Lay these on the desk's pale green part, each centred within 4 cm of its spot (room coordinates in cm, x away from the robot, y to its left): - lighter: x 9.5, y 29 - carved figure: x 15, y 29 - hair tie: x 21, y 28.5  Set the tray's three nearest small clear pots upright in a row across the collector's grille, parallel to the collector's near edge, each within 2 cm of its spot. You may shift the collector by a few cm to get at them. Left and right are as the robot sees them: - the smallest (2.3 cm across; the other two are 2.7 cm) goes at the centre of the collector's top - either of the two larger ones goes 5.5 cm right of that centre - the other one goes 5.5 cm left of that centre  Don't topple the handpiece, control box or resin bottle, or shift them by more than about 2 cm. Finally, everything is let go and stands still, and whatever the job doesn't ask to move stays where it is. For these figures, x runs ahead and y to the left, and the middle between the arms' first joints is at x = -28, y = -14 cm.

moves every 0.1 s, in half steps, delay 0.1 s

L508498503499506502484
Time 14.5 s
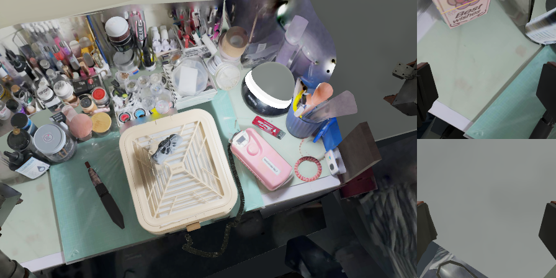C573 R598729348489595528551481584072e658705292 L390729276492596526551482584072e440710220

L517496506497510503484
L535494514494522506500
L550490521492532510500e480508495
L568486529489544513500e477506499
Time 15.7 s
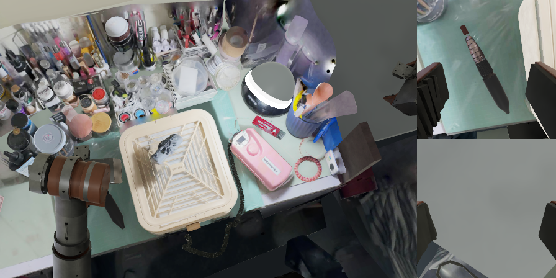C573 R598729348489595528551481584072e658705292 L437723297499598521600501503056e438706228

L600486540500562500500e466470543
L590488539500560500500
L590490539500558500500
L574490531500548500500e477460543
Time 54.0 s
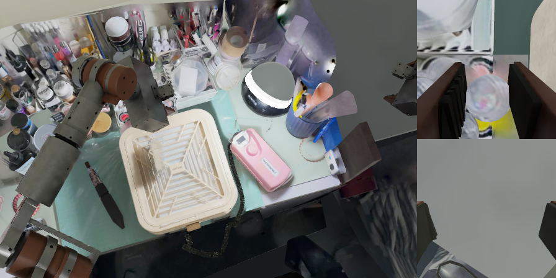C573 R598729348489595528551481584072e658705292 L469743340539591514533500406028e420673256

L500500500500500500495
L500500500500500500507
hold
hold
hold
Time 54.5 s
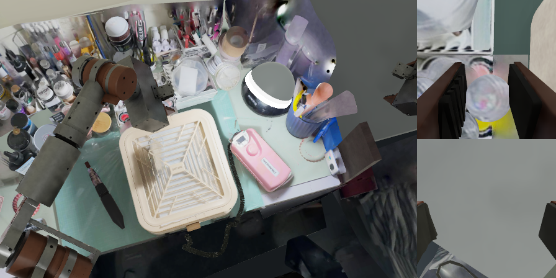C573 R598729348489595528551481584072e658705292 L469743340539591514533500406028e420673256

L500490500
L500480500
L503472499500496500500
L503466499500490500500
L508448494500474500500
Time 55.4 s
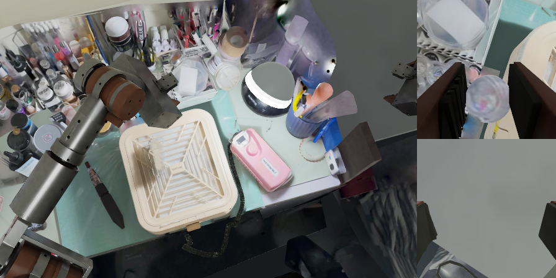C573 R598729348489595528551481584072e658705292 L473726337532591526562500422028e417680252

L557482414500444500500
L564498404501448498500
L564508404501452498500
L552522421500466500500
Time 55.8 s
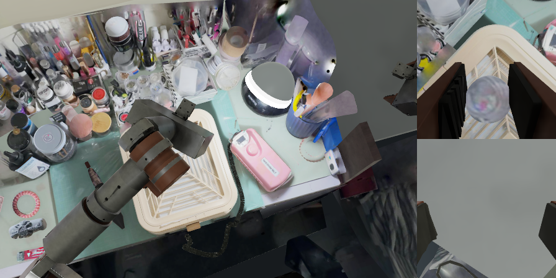C573 R598729348489595528551481584072e658705292 L483723320518591537589500455028e424694243

L541532440500476500500e527532469
L524532462498484499500e509520480
L512526479500492500500
L505524491
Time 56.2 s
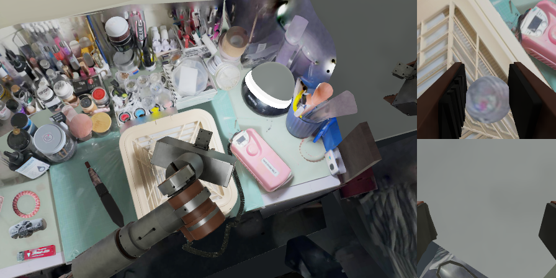C573 R598729348489595528551481584072e658705292 L491728309512591539596500471028e431701237

L503524497
L500512500500500500514
L499504497500500500510
hold
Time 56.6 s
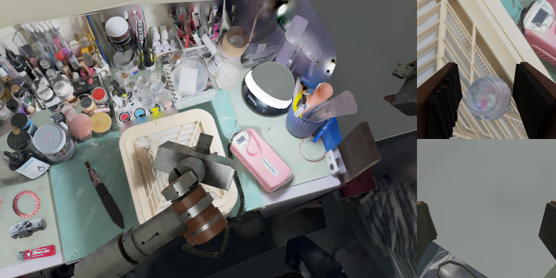C573 R598729348489595528551481584072e658705292 L491732308512591540596500472038e431702235

hold
hold
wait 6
L499490502
L499478502
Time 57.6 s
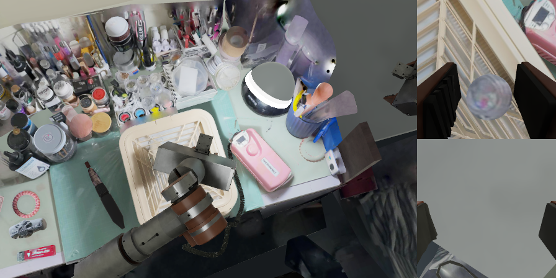C573 R598729348489595528551481584072e658705292 L491732308512591540596500472038e431702235

L495472509
L490468518497500501500
L469468540490496503511
L452468560486494504511
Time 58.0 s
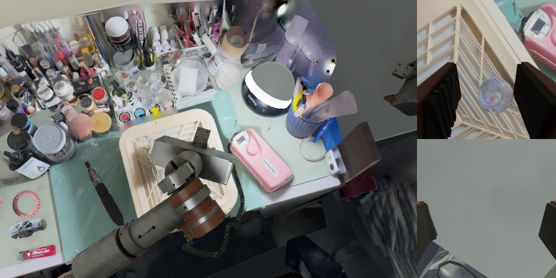C573 R598729348489595528551481584072e658705292 L489726311511592538596500473042e431698239

L434482577484492505500e473428561
L422496587482490504500e471418562
L413508595486492504500
L418516593489494502500
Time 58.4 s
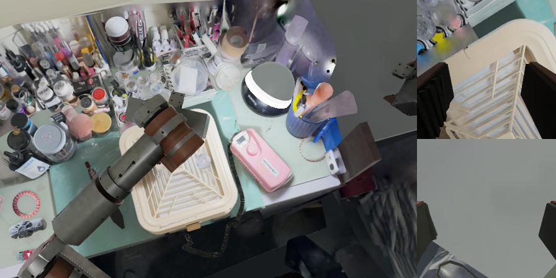C573 R598729348489595528551481584072e658705292 L475724327506596526597500478049e427684250

L430520576493494502500
L445518564
L463514540
L478508522
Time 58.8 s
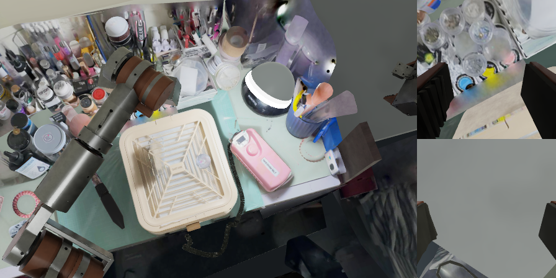C573 R598729348489595528551481584072e658705292 L461729342504597522598500481049e426673257

L492502512e493482508
L497500503e494488506
hold
hold
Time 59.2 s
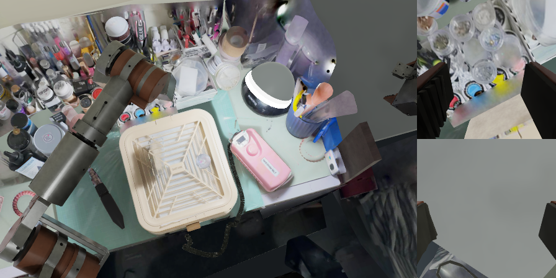C573 R598729348489595528551481584072e658705292 L459730344505597522598500480049e425670258

hold
L500514500
L499528502
L497548501
L497562501
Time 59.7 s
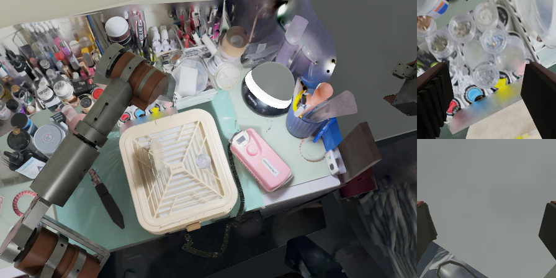C573 R598729348489595528551481584072e658705292 L459733345505597523598500481049e425671257

L499552497
L499534497
L500518500
L501510498e496492505
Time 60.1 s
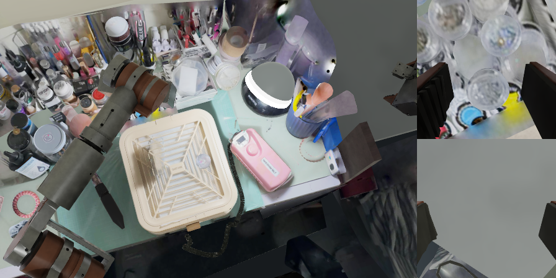C573 R598729348489595528551481584072e658705292 L458743345505597523598500481049e426673256

L501506498499500502495e494490504
L498502499499500502495
L500500500500500500494
L500500500500500500494
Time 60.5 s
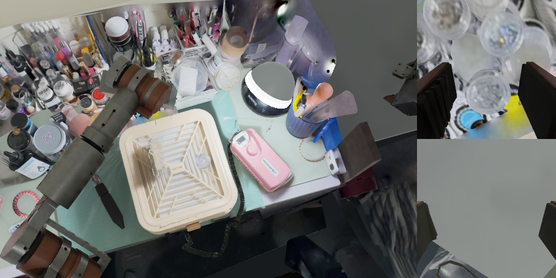C573 R598729348489595528551481584072e658705292 L459743345504597523598501480043e426672257

L500500500500500500494
L500500500500500500494
L500500500500500500494
L500500500500500500494
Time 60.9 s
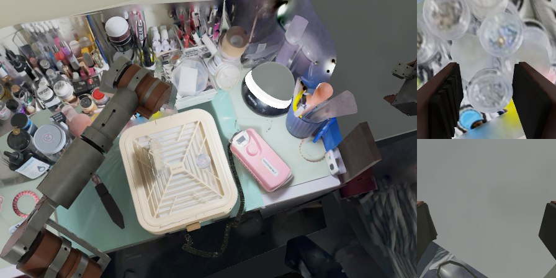C573 R598729348489595528551481584072e658705292 L459743345504597523598501480033e426672257

L500500500500500500494
L500500500500500500494
L500500500500500500494
L500500500500500500494
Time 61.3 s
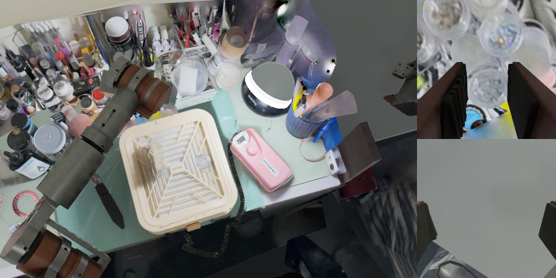C573 R598729348489595528551481584072e658705292 L459743345504597523598501480026e426672257

L500500500500500500495
L500500500500500500507
hold
hold
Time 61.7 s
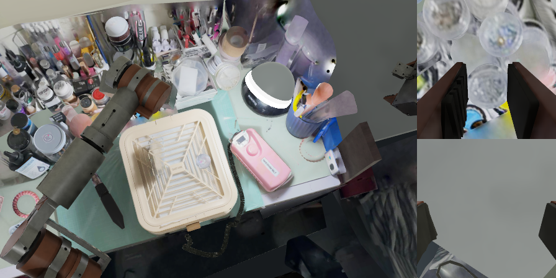C573 R598729348489595528551481584072e658705292 L459743345504597523598501480026e426673257

hold
hold
L500490500
L501480498
L501466492
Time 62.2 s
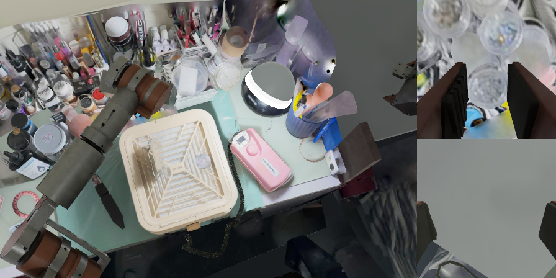C573 R598729348489595528551481584072e658705292 L459743344504597522598501480026e425673257

L499458485
L501444466
L500432449
L507440418
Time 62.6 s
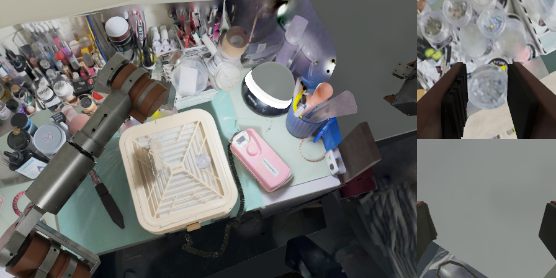C573 R598729348489595528551481584072e658705292 L459731339504597522598501481026e420675255

L511450392
L513478380
L516500377
L514518395
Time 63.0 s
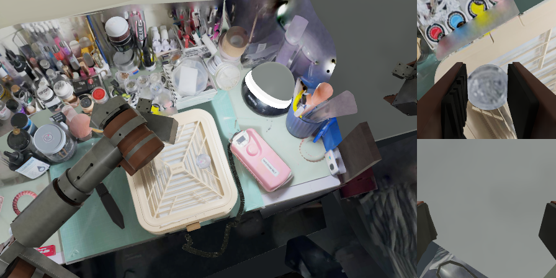C573 R598729348489595528551481584072e658705292 L462723316504597523598500481026e413685248

L513528418
L507532448
L504532470e506534470
L503526486e510526478
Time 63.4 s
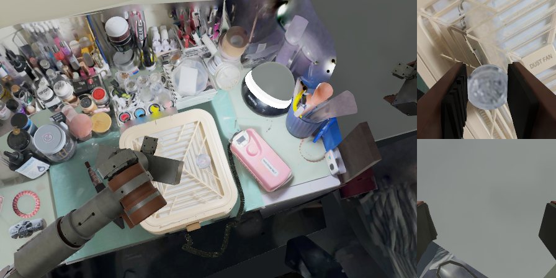C573 R598729348489595528551481584072e658705292 L464728301504597522598501480026e410695240

L502524494
L501514498500500500514
L500502500500500500508
hold
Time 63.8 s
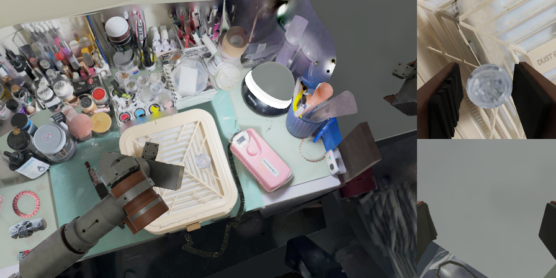C573 R598729348489595528551481584072e658705292 L464732300504597523598500481035e411698237

hold
hold
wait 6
L500490500
L500480500
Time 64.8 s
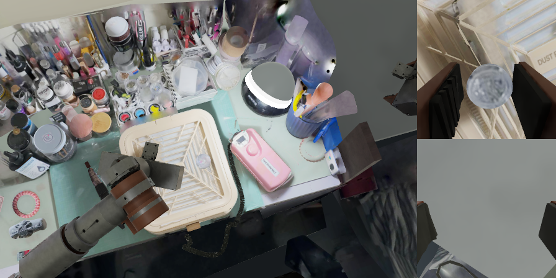C573 R598729348489595528551481584072e658705292 L464732300504597522598500481034e411698237

L500470513504496499500
L500464525507490498500
L498470556514484496505
L498478586520482496505
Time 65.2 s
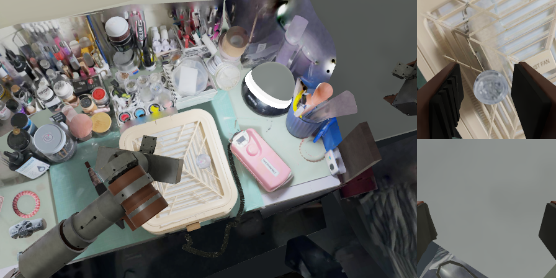C573 R598729348489595528551481584072e658705292 L464726304504596526599500485035e413695240

L494488610525472500500
L494494625533462503500e544494515
L496504630533464503500e551494513
L497514628531466502500
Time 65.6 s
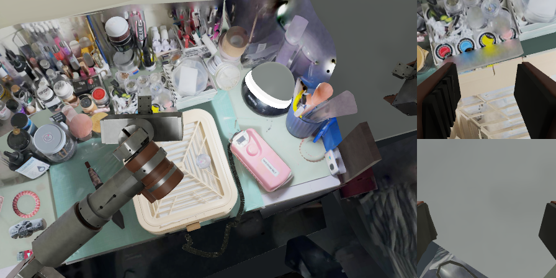C573 R598729348489595528551481584072e658705292 L462724329495588547600501508038e419693243

L493518607526470505500
L496522587521476507500
L497516558513484505500
L499508534508490503500
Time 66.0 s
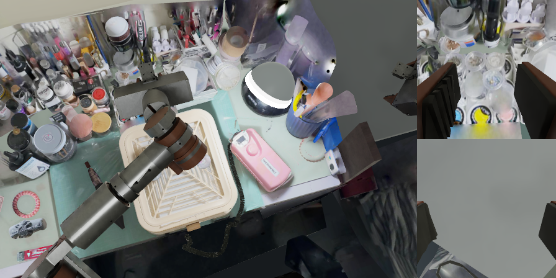C573 R598729348489595528551481584072e658705292 L461728350482578559596500529038e428689247

L501504515504496501500
Le492492506
Le490492505
L497498501
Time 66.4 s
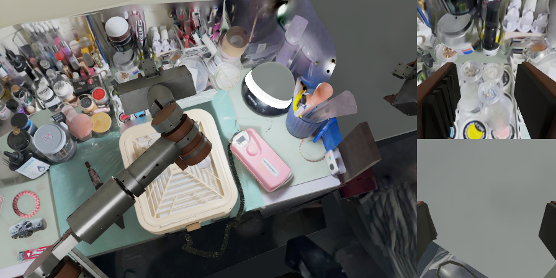C573 R598729348489595528551481584072e658705292 L461729353479577561595501532038e430687248

hold
hold
L499514502
L499528504501498498500
L499546504
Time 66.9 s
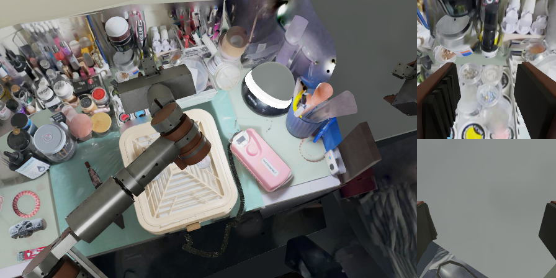C573 R598729348489595528551481584072e658705292 L461730354480576561595500532038e429687248

L499562504
L499550502
L500532500
L501518498
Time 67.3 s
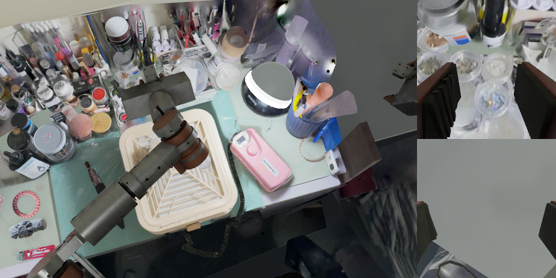C573 R598729348489595528551481584072e658705292 L460741355479577561595500533038e430689247

L501512498
L500506500
hold
L500500500500500500495
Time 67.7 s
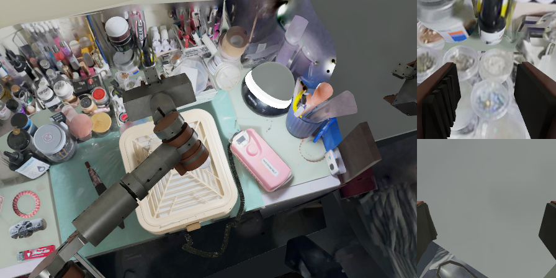C573 R598729348489595528551481584072e658705292 L461742355479577561595500532038e431690247

L500500500500500500495
L500500500500500500494
L500500500500500500494
L500500500500500500494
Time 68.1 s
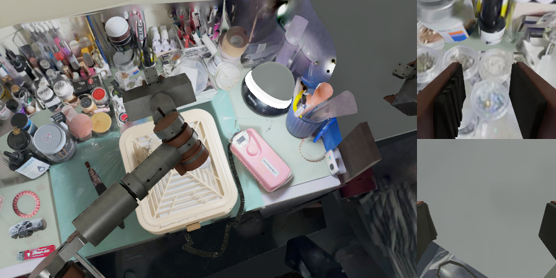C573 R598729348489595528551481584072e658705292 L461742355479577561595500532030e431690247

L500500500500500500494
L500500500500500500494
L500500500500500500494
L500500500500500500494
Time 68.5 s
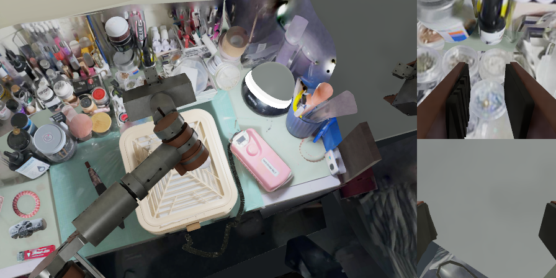C573 R598729348489595528551481584072e658705292 L461742355479577561595500532023e431690247

L500500500500500500495
L500500500500500500495
L500500500500500500507
hold
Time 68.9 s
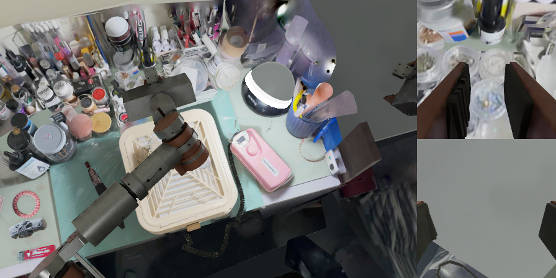C573 R598729348489595528551481584072e658705292 L461742355479577561595500532023e431690247

hold
hold
L501490498
L501482498
L503474491
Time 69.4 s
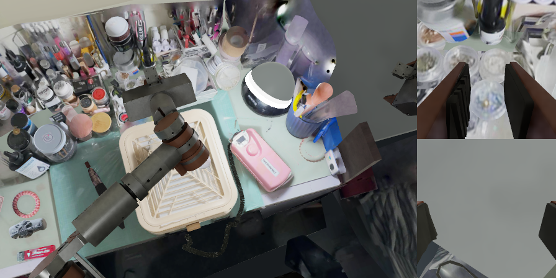C573 R598729348489595528551481584072e658705292 L461741354479577561595500533023e431690247

L506468483
L513456462
L519448445
L524450422
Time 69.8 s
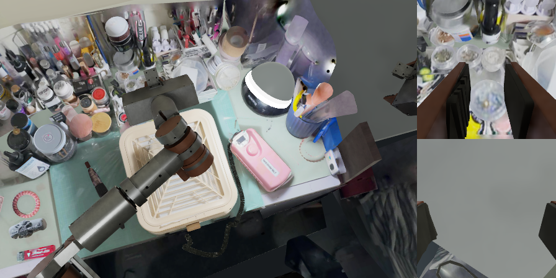C573 R598729348489595528551481584072e658705292 L463732348479577561594499533023e429692245

L531450403
L535466391
L536476388
L534496393e529552445
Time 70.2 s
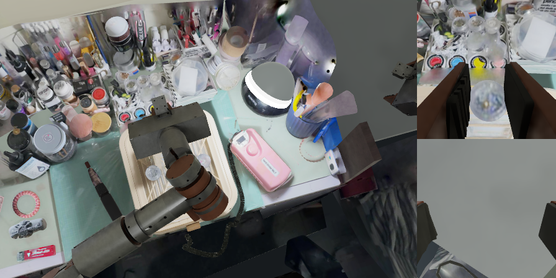C573 R598729348489595528551481584072e658705292 L469723327479576561594500533023e429699238

L532512401e536554436
L527522420
L519520443
L510522465
